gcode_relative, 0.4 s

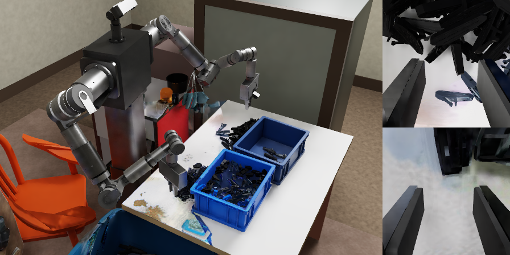R 322 -197 39, 1 1 -100, 86 -52 0, 27. L 507 395 183, 1 0 -100, -12 -99 0, 28. Camera 874 -1473 1332, -28 78 -56, 94 34 0

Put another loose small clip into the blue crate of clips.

T1 G91 G1 X5.9 Y5.1 Z-18.1 A0.0 B0.0 C0.0 S24.6
T2 G91 G1 X0.0 Y0.0 Z0.0 A0.0 B0.0 C0.0 S29.3
